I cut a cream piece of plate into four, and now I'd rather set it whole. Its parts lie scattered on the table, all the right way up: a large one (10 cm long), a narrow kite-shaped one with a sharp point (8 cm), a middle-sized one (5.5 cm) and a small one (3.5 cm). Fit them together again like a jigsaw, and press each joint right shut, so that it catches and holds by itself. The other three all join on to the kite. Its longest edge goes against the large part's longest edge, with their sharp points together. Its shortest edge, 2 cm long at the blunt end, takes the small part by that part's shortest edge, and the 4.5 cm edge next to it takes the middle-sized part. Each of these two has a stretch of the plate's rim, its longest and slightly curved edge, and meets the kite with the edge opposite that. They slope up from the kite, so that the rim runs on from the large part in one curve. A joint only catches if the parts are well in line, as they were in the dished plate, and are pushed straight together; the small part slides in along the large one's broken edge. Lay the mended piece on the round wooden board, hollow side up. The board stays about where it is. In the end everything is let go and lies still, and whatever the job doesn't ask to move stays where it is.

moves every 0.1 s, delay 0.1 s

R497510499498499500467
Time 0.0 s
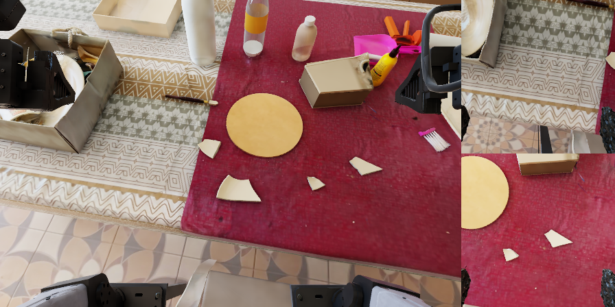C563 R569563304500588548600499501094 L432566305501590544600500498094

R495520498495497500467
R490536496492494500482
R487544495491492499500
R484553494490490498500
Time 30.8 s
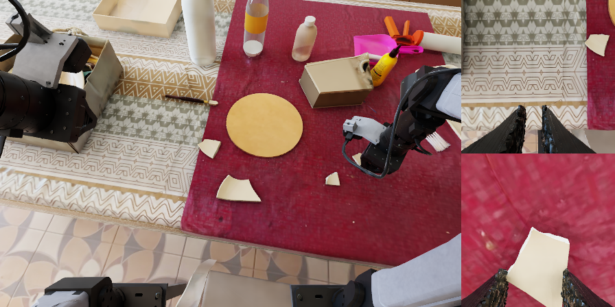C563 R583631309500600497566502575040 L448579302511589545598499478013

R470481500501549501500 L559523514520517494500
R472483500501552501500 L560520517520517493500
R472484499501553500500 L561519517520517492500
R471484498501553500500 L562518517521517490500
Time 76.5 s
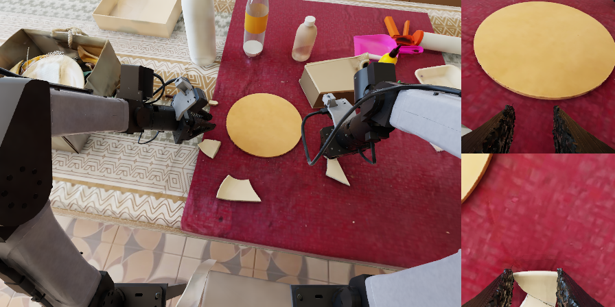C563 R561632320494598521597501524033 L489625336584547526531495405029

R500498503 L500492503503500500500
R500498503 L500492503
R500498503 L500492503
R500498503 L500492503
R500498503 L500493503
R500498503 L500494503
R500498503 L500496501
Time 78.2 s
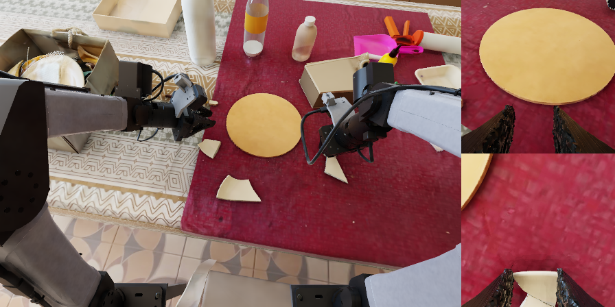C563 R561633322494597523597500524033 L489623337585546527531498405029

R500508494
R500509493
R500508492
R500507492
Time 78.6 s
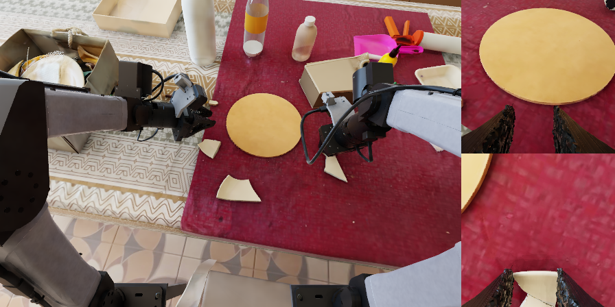C563 R561633323494597524597500524033 L489623337585546527531498405029

R500507491498500500516
R500506491498500500516
R500506491497500500511
R500506492
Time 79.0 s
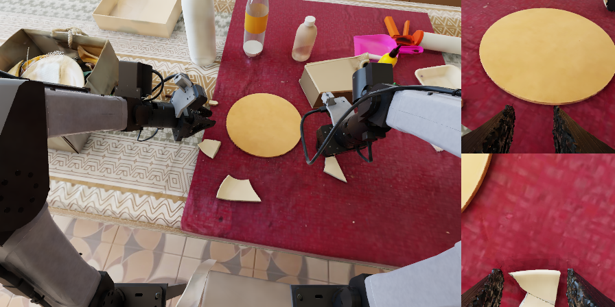C563 R561633323494597524597500524047 L489623337585546527531498405029

R500506492
R500506492
R500506492
R500506492
R500505492
R500505492
R500504494
R500503495
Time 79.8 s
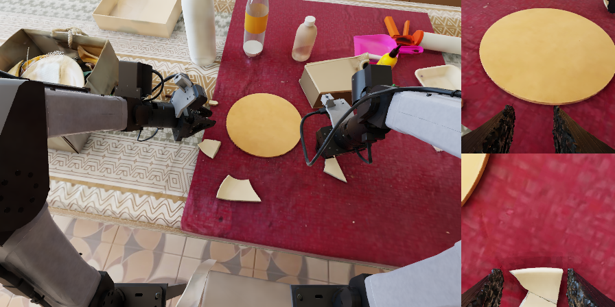C563 R561634322494597523597500524047 L489623337585546527531498405029

R500503495
R500503495
R500502496
R500502496
R500502496
R500502496
R500502496
R500502496
R500501497
R500501498
hold
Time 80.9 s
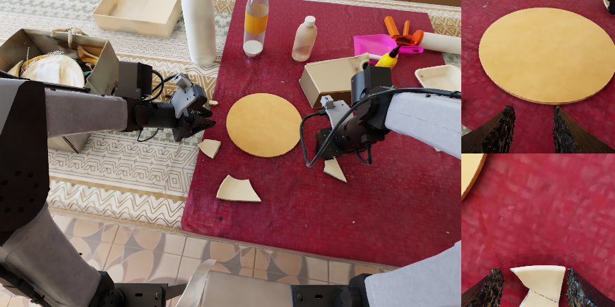C563 R561635321494597522597500524047 L489623336585546527531498405029

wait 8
R500491499
R500481499
R491467497
R483454497500500499500
R464456492499500499500
R448464485497500498500
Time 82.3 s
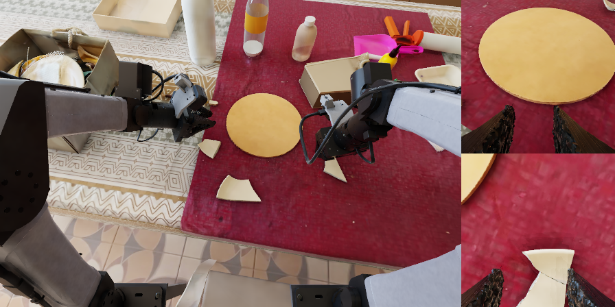C563 R558630319493598518597502524047 L489623336585546527531498405030

R440478476493501497540
R441485473492504497540
R445485476493506496527
R447486479494507496507
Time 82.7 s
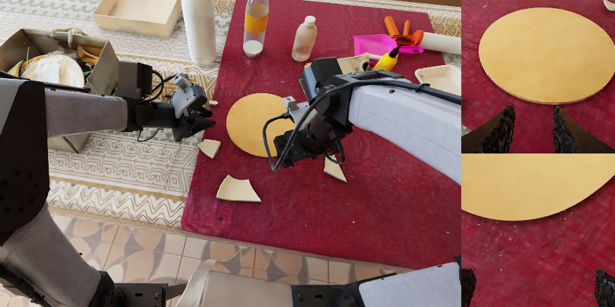C563 R537627311492599509595505531088 L489623336585546527531498405030

R450488481493507495500
R453493481493507495500
R458495481493507495500
R462494482493506495500
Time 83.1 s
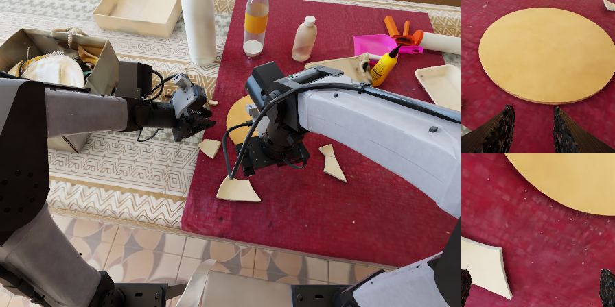C563 R516626303494600500595506530092 L489623336585546527531498405030

R465494485494506496500
R467494487495505497500
R474499488496505497500
R477502489496504498500
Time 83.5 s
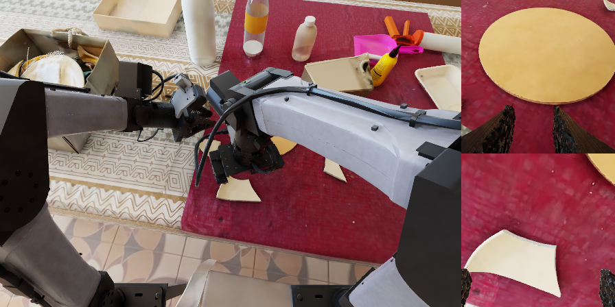C563 R506626300496600495596505528092 L489623336585546527531498405030

R485505493497504498500
R490507496498503499500
R493502499
R494499500
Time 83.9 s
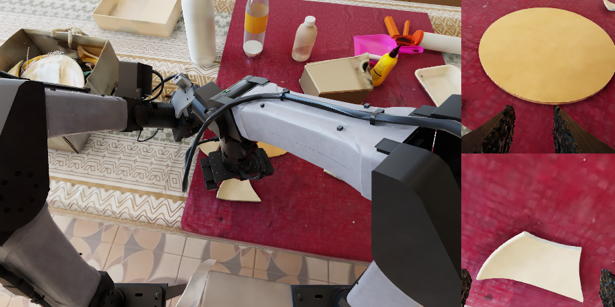C563 R503630297499600491596503526092 L489623336585546527531498405030

R493497501
R493497500
R493497501
R493497501
R493497501
R493497500
R493497501
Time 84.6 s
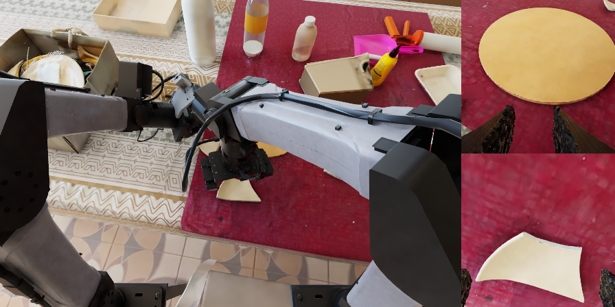C563 R503630297499600491597503526092 L489623336585546527531498405030

R494497501
R495497502
R495497502
R495497502
R495498502
R495497502
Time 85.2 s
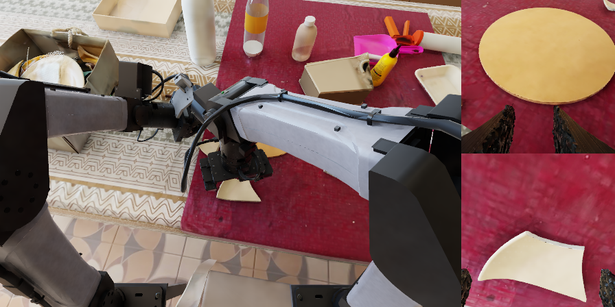C563 R503630297499600491597503525092 L489623336585546527531498405030

R495498502
R496497502
R496497503
R496497503
R496497503
R497503502
R497509502
R498513500
R500516496
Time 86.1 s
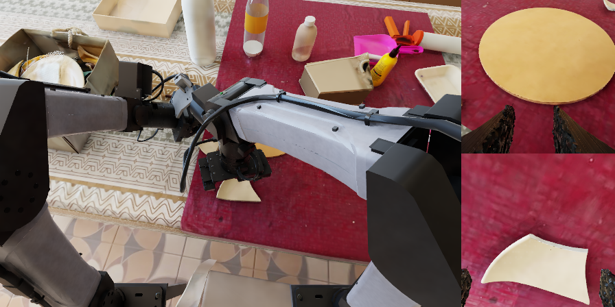C563 R501631298498600492597504525092 L489623336584546527531498405030

R503514491
R504511489
R503506492
R502503495
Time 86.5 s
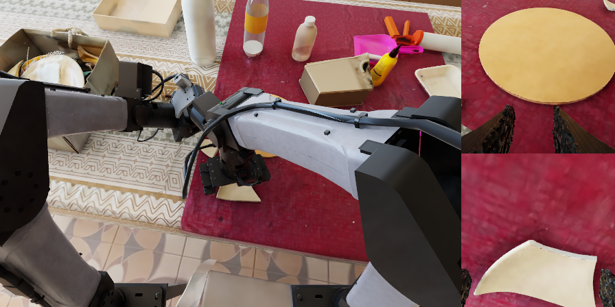C563 R502634295499600491597503525092 L489623336584546527531498405030

R501501498
R501501500
hold
hold
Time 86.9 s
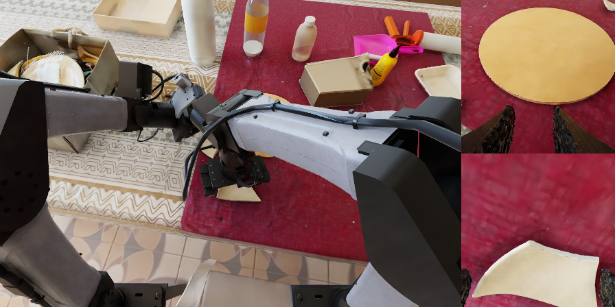C563 R502634295499600492597504525092 L489623336584546527531498405030

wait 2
R502500499
R502500498
R502499499
hold
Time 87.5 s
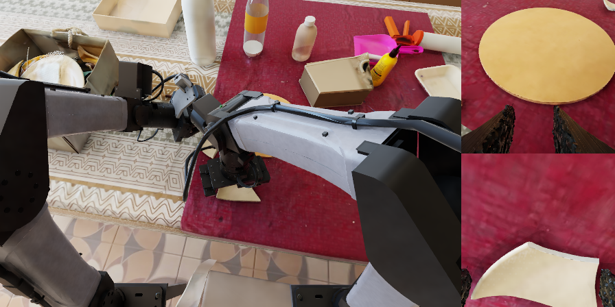C563 R502635295498600492597504525092 L489623336584546527531498405030

hold
R501499499
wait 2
R501499499
R501501499
R501503499
R501503499
R501504499500500500500
R502504499
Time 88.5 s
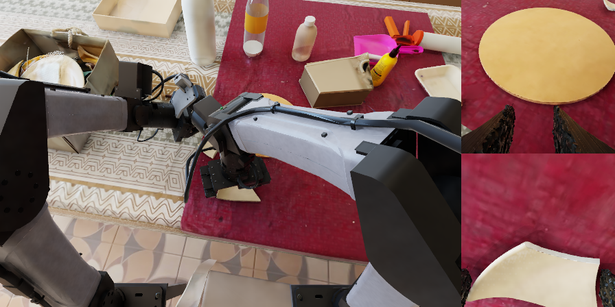C563 R502636295499600492597503525092 L489623336584546527531498405030

R502505499
R502505499
R502505499
R501503499
R501502499
R501502499500499500495
R500502500500499500495
R500502500500500500494
R500502500500500500495
R500502500500500500495
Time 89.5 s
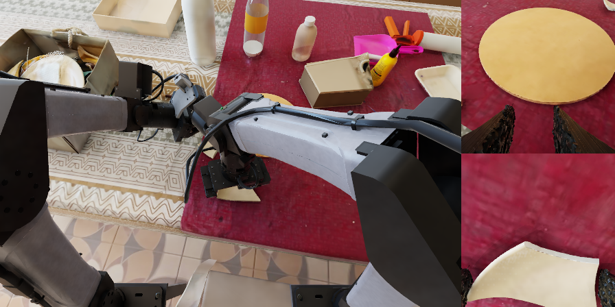C563 R502636295499600492597503525091 L489623336584546527531498405030

R500502500500499500507
hold
hold
hold
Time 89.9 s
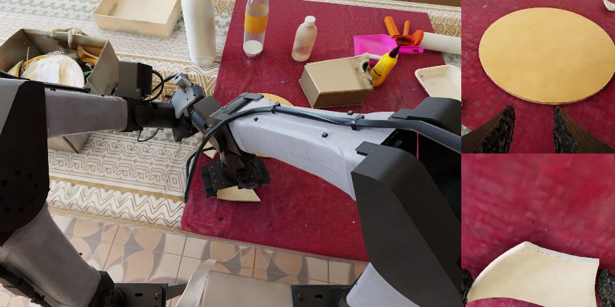C563 R502636295499600492597503525091 L489623336584546527531498405030

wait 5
R501502499
R501502499
R501502498
R501501499
R501491499
R502481499
R513470504501506500500 L508498497
R525459507501512500500 L516496494
R545459514502522500500 L531497487
R561465519504531500500 L545498482501502499500
R571476518503536499500 L557499478
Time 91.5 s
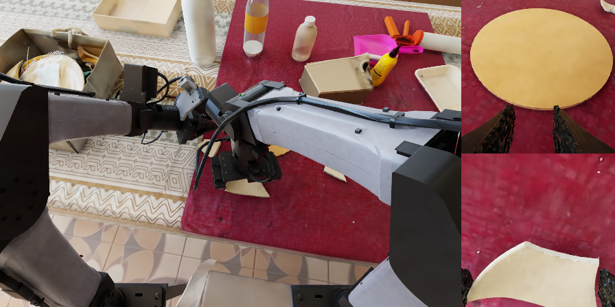C563 R510630299496600494599504514091 L494623333584547526531497405030

R574486513501537497500 L561499479501500499500
R572488514501537496500 L563498480502499499500
R570488516503536496500 L563495483503498499500
R570487517504536496500 L561495485503497499500
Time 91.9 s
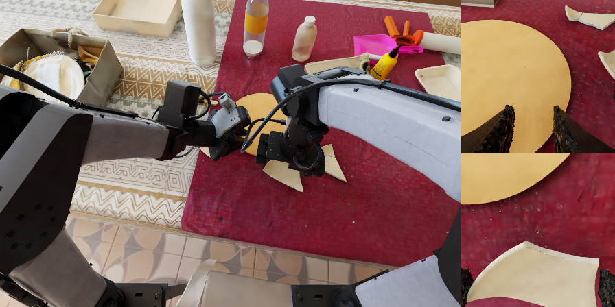C563 R536628306494600496595504470091 L517625322586548519524497403030

R571486519504536495500 L560498485502496499500
R568486520504535494500 L557501486501496499500
R566486522505533493500 L555504489501495499500
R560486524505530493500 L551506493500495499500
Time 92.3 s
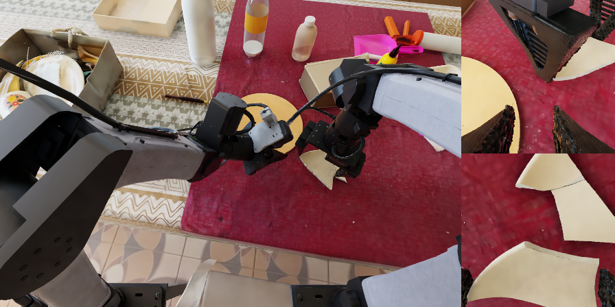C563 R557627310495600499578504438091 L535624312586548518521498402030

R557488524503528493500 L549506496501495499500
R552492521502525493500 L544506498501496499500
R549493519501524493500 L541507498501496498500
R539499514501518494500 L532514500501496499500
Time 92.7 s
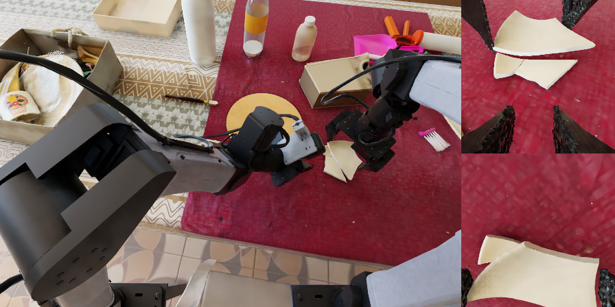C563 R571627315497600502560503420091 L549625308586548518521498402030

R530506512501514494500 L526519501501496499500
R520510509501509494500 L517521505501497499500
R514511508501506494500 L513520507502497498500
R512507505501505495500 L510512508502497497500
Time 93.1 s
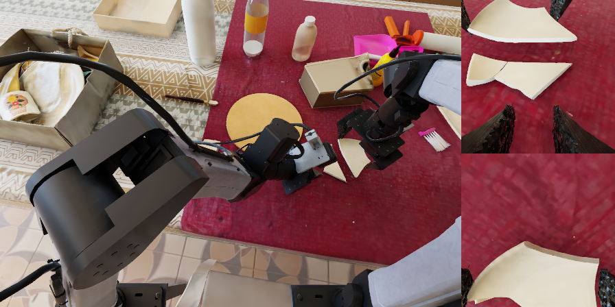C563 R576630318498600503553503415091 L552631306585549518522497403030

R511504501500504495500 L510505508503498497500
R511500501499504495500 L509501506503498497500
R511499500499503495500 L509502505502498498500
R511499500499503495500 L508503505
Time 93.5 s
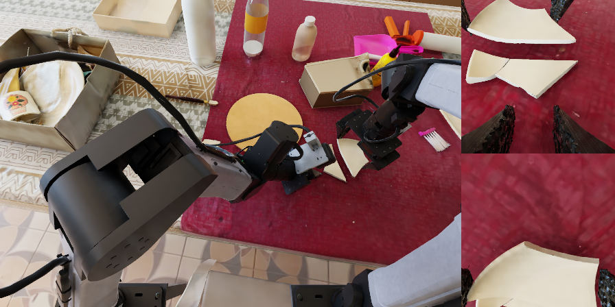C563 R576631318499600504552504415091 L553632307585548519523498403030

R510498500499503495500 L508504504
R510499499498503496500 L508504504
R510499498498503496500 L508504504
R510499499498503496500 L508504504
R510498499498503496500 L508504504
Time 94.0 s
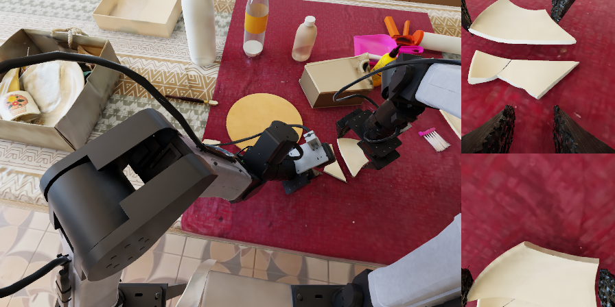C563 R576631319499600504552504415091 L553632307585548520524498403030

R510498499498503496500 L507503503
R510498499498503496500 L507502503
R510498499498503496500 L507502503
R510498499498503496500 L507502503
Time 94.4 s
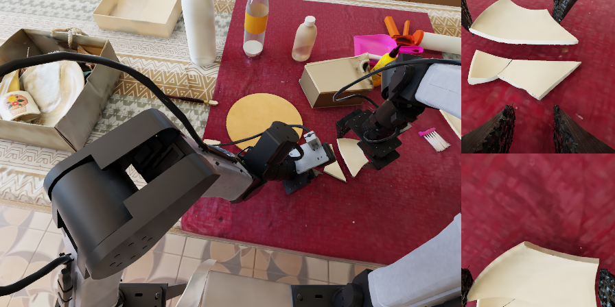C563 R576632319499600504552504415091 L553632307585548520524498403030

R509497499499503496500 L507502502
R507496500499502497500 L506502502
R504495501 L505503502
R503495501 L504502502
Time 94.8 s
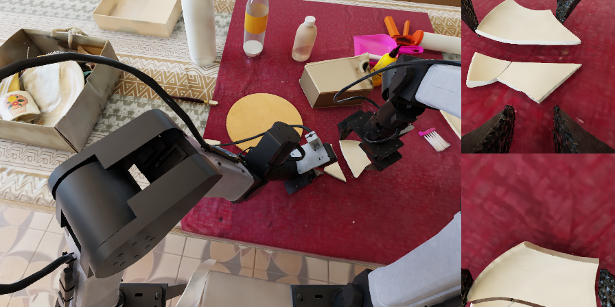C563 R578632318501600503550502414091 L554632307585548521524498403030

R502495501 L504502502
R502495502 L503502502
R502495502 L503501502
R502495501 L503501501
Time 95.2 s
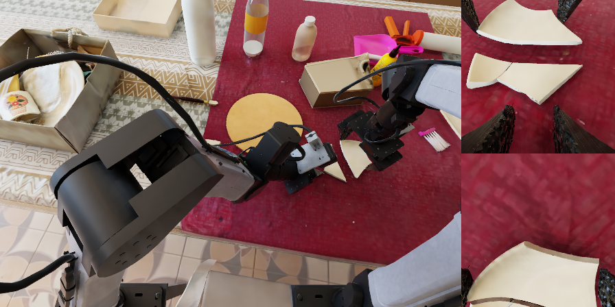C563 R578632318502600503550501414091 L554633308585548521525498403030

R502496501 L503501501
R502496501 L502501501
R502496501 L502501501
R502496501 L502501501
R502496501 L502501501
R501496500 L502501501
R500497499
R500498498
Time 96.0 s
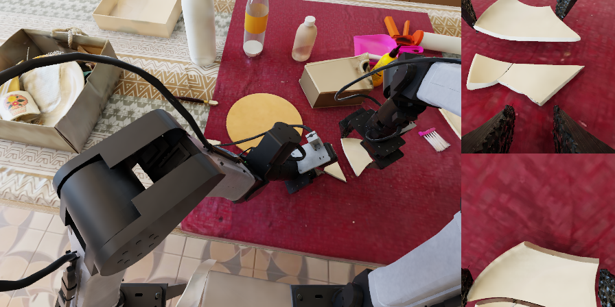C563 R579631319503600503550502413091 L555633308586547521525499403030

R499499498
R499499498
R499499498
hold
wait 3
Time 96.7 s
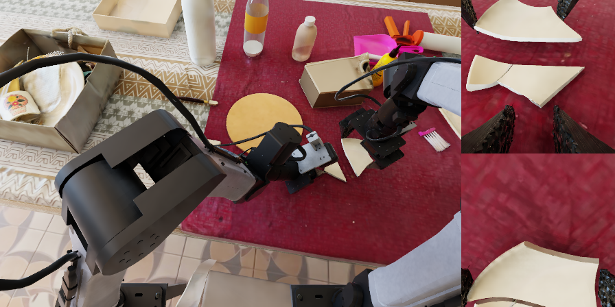C563 R579631319503600503550501413091 L555633308586547521525499403030

hold
hold
hold
hold
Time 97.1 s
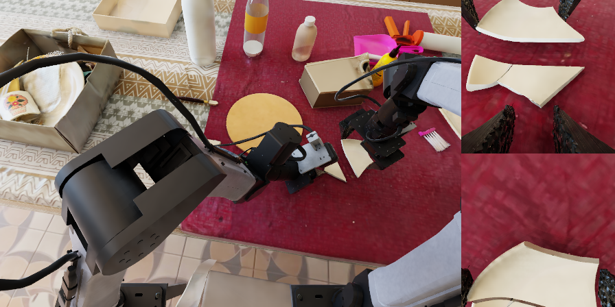C563 R579631318502600502550501413091 L555633308586547521525499403030

R498504500 L504502500
R495508499 L509504500
R494511498 L511506501
R493514497 L511506501
R494514497 L507506502
